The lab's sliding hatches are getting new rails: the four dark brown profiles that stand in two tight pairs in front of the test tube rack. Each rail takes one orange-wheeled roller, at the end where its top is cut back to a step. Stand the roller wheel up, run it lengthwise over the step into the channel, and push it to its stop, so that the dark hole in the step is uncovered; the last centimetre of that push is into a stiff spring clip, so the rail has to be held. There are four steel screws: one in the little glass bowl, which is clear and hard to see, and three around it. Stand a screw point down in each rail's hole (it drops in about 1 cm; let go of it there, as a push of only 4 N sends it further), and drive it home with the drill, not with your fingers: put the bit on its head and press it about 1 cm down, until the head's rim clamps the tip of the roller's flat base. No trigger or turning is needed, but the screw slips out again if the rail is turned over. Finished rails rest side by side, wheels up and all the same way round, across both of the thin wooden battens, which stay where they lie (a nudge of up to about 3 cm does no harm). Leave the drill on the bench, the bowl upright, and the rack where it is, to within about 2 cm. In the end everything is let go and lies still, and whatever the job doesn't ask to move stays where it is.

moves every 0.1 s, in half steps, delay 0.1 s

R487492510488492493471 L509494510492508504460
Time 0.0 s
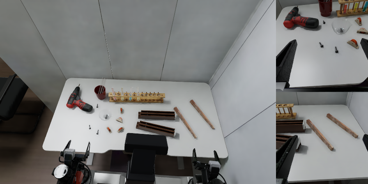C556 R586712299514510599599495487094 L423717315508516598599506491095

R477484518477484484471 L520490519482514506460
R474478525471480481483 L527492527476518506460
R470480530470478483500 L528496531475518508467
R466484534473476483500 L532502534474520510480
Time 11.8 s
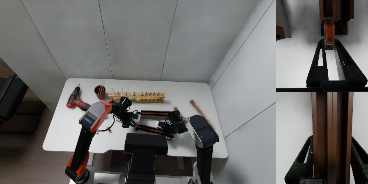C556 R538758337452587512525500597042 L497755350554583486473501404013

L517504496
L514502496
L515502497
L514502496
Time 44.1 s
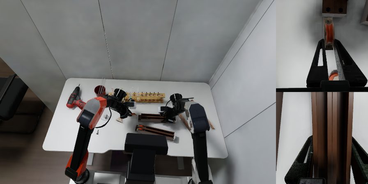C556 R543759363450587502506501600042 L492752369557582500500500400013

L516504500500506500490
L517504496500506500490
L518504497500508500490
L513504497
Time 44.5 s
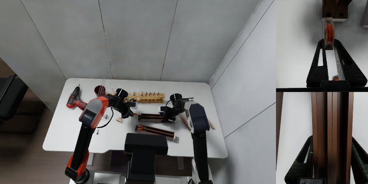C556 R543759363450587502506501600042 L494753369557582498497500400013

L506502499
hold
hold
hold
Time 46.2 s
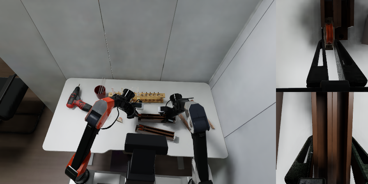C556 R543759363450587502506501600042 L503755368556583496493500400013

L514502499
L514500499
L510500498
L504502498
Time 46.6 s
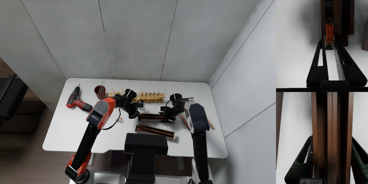C556 R543759363450587502506501600042 L506755368556583496493500400013

hold
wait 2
L500500500500500500514
L500500500500500500514
L500500500500500500511
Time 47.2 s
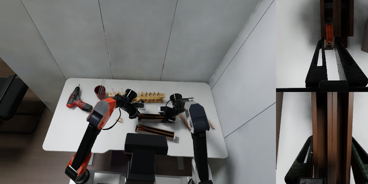C556 R543759363450587502506501600042 L506755368556583496493500400019

hold
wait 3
L492500501
L483498502
L481496505500498497500
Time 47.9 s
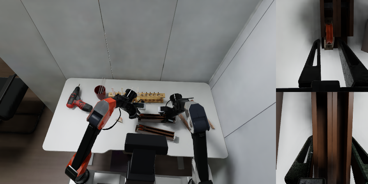C556 R543759363450587502506501600042 L506755368556583496492500400025

L479494506
L481490507
L482490506
L482492506
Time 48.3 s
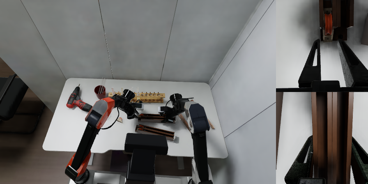C556 R543759363450587502506501600042 L503755368556583496493499400025

L488492505
L493492505
L497494503
L497494503
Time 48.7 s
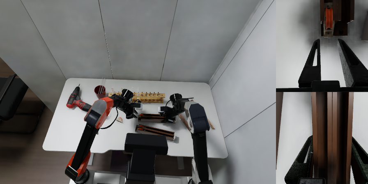C556 R543759363450587502506501600042 L501755368556583496493499400025

L497494503
L497494503
L497494503
L499494504
L499494504
L497494503
L497494503
L499494504
L499494504
L497494503501498496474
L497494503501498496474
L496494502501500498487
L497494503
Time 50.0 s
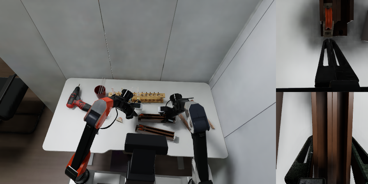C556 R543759363450587502506501600042 L501755368557582496493500400000

L497494503
L496494505
L509500505
L522504502
R500498500 L528504500
R497498500500498503490 L532502496500502497500
R494498501 L531498494501504496500
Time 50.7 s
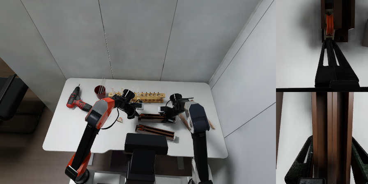C556 R543759363450587502506501600042 L504755368557582497494500400000

R492496501500498503490 L532498493501504493500
R487494500502498504490 L536498491501506493500
R484494500502496507490 L536498488499506494500
R484494500501496506490 L526500490499504494500
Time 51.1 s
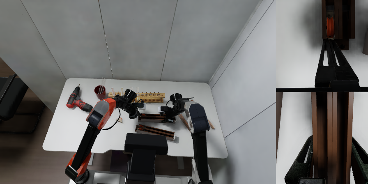C556 R544759363450587502506501600042 L507755368559581497494501400000

R483494499501498506490 L525500489501506496500
R488496498500498503490 L508504494500504500500
R496500499500498500490 L495506496499502502500
R497500497 L493506496499500502500
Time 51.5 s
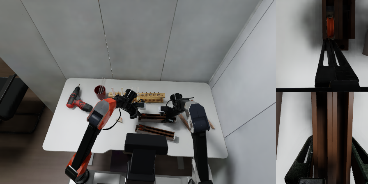C556 R544759363450587502506501600042 L508755368558581497494501400000

L486504498
R497500497 L482502500
L480500502
R498500499 L479498503500498503500
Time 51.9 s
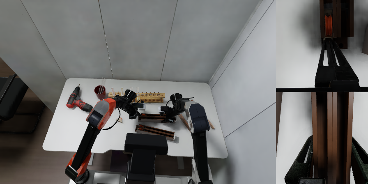C556 R544759363450587502505500600042 L507755368558581496493500400000

L478496505
R500500497500500500490 L481492505
L482492506
L489494504
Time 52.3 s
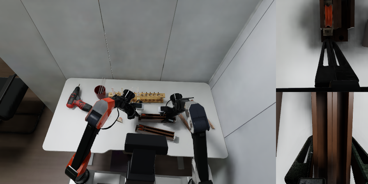C556 R544759363450587502505500600042 L504756368557582496494500400000

L492496504
L495496503
L495494503
L496494502
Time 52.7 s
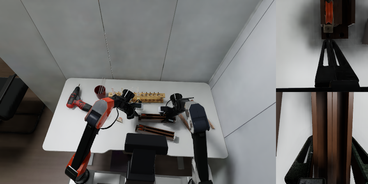C556 R544759363450587503505500600042 L503756368557582496494500400000

L497494503
L497496503
L496496505
L497496503
L497496503
L497496503
L497496503
L497496503
L476482504499496502540
L458468504497492503540
L456468505494480511540
L463474503492470516532
L470480499490470518519
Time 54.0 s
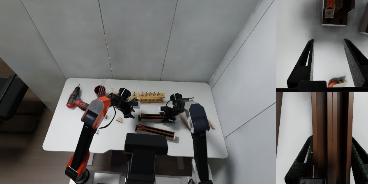C556 R544759363450587503505500600042 L496752368552585498504496400048

L474482497490470518508
L475484495490470518500
L475484495492470519500
L477484494490470518500
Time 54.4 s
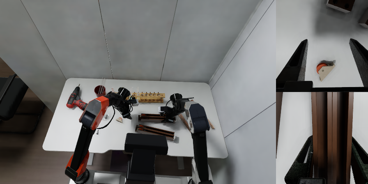C556 R544759363450587503505500600042 L489750368539592502529489405061

L477484494490472518500
L475488492489472519500
L477490494489470519500
L477492494489470519500
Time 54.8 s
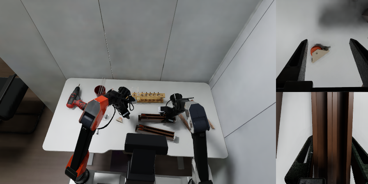C556 R544759363450587503505500600042 L483748366526597501551488415061

L475494492489470519500
L474500491489470519500
L474502491487472518500
L474504491487472518500
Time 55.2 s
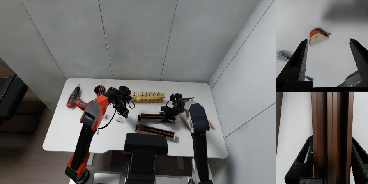C556 R544759363450587503505500600042 L477746365512599498570490430061

L474506494488470521500
L474510494488470521500
L475516495487472518500
L481514497491482511500
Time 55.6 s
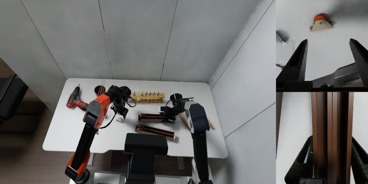C556 R544759363450587503505500600042 L472746363500600491585495447061

L489516501495490506500
L493518499498492506500
L493518499498492506500
L494518498496492505500
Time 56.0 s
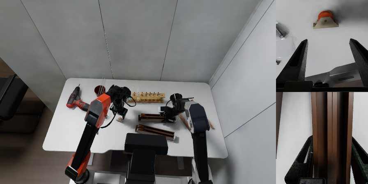C556 R544759363450587503505500600042 L470749363496599488589498454061

L496520499496494505500
L494520501496494505500
L494514501497496503500
L494506501
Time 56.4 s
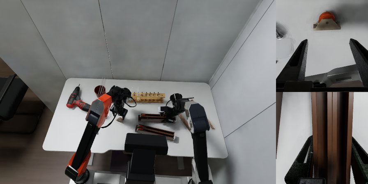C556 R544759363450587503505500600042 L470752362495599486590499457061

hold
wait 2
L500518500496498505500
L500530497492498506500
L501538496488498505500
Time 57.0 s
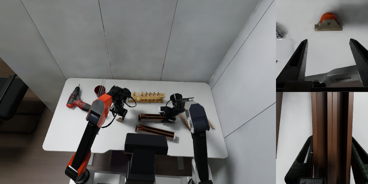C556 R544759363450587503505500600042 L469753363493599485591500459061

L502534494489498504500
L501530498
L500524497
L501520498
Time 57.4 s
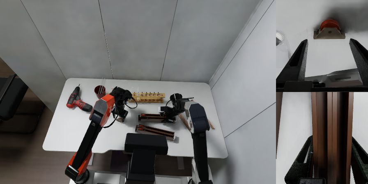C556 R544759363450587503505500600042 L469758362491598480591501459061

L500512497
L501514498
L501516498
L501516498
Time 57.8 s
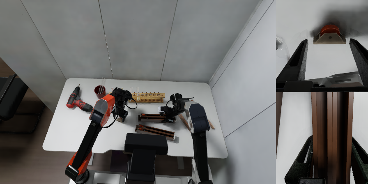C556 R544759363450587503505500600042 L469761363491598481591500459061

L500510497
L500504497
hold
hold
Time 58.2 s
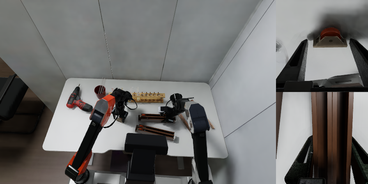C556 R544759363450587503505500600042 L469762362490598480591501459061

hold
hold
L503502500500500500460
L502502501500500500460
L502474501503500500460
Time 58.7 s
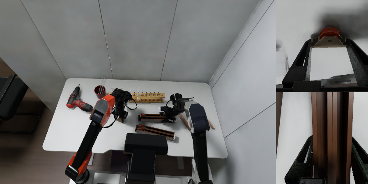C556 R544759363450587503505500600042 L469762362491598480591500459049

L500450500504498501460
L506454505520492498460
L511470512536488494490
L512478505541488495490
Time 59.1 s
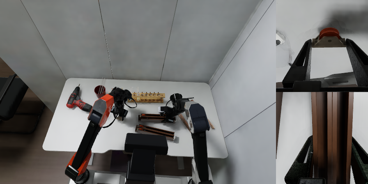C556 R544759363450587503505500600042 L470758364492599487593503465049

L513478503539488496490
L516480506538488495490
L515486507538488495490
L513488506539488496490
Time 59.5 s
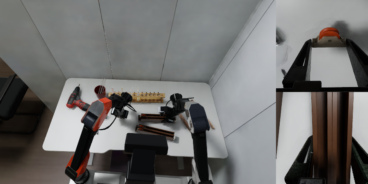C556 R544759363450587503505500600042 L471756366495599514597508477049

L515490504539488496490
L516492503538488495490
L516494503538488495490
L513496503538488495490
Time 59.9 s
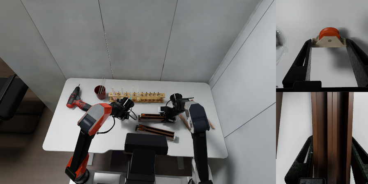C556 R544759363450587503505500600042 L473755369494592540599511490049

L514498502537488497490
L514500502537488497490
L516502503537488497490
L514506502535488498490
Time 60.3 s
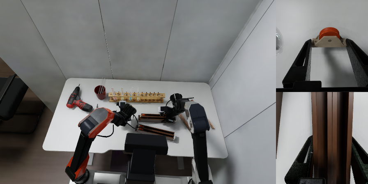C556 R544759363450587503505500600042 L475754371491577563600508504049

L514512502535488498490
L514516499535488498490
L513520497534488500490
L509530495523492501490
